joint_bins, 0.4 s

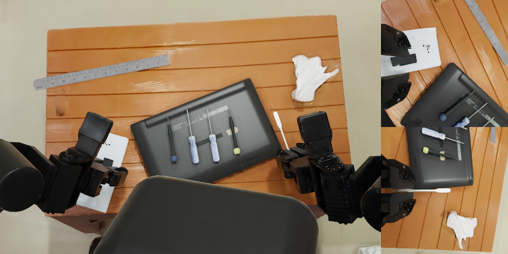R joints 19 -45 16 -129 -66 52 -40, 281 -206 79, 45 11 -89, 24 -97 0, 7. L joints -12 58 -49 -119 78 50 35, 275 190 51, 26 -18 -95, -48 -88 4, 32. Camera 109 18 1106, 23 -1 -97, -5 -100 0

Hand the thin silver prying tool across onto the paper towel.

64 118 181 132 164 160 190 0 97 144 104 113 46 125 23 68
